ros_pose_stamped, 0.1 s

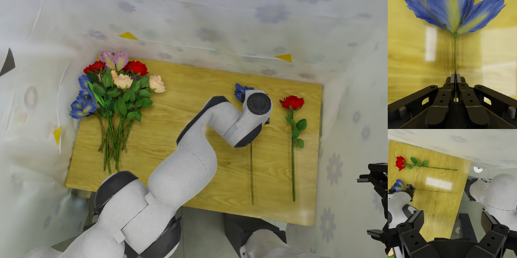R 196 -370 596, 0 0 -100, -100 -2 0, 85. L 479 -296 50, 4 -14 -99, -10 -99 14, 1. Camera 250 -54 1112, 20 -1 -98, -6 -100 0
right_pose: {position: {x: 0.1958, y: -0.3702, z: 0.5961}, orientation: {x: 0.714, y: -0.700, z: 0.003, w: 0.000}}
right_gripper: {position: 0.0849}
left_pose: {position: {x: 0.4787, y: -0.2957, z: 0.0501}, orientation: {x: 0.996, y: -0.048, z: 0.023, w: 0.070}}
left_gripper: {position: 0.0014}

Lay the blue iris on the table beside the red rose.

right_pose: {position: {x: 0.1958, y: -0.3702, z: 0.5960}, orientation: {x: 0.714, y: -0.700, z: 0.002, w: 0.000}}
left_pose: {position: {x: 0.4797, y: -0.2961, z: 0.0423}, orientation: {x: 0.996, y: -0.049, z: 0.025, w: 0.072}}
left_gripper: {position: 0.0000}
